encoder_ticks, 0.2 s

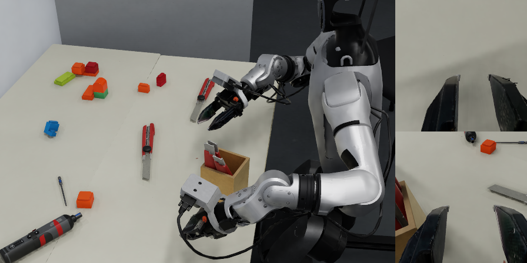R joints -31 -31 33 -34 59 46 -20, 280 41 128, 60 73 -34, 74 -66 -10, 36. L joints 14 66 23 -9 -51 42 -27, 259 322 75, 71 -18 -68, -24 -97 1, 24. Camera 87 1010 819, 17 -79 -59, -98 -21 0
1699,1695,2421,1667,2722,2575,1818,36,2206,2797,2311,1948,1469,2522,1746,24

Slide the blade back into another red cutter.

1665,1728,2403,1755,2738,2606,1763,31,2206,2797,2311,1948,1469,2522,1746,24
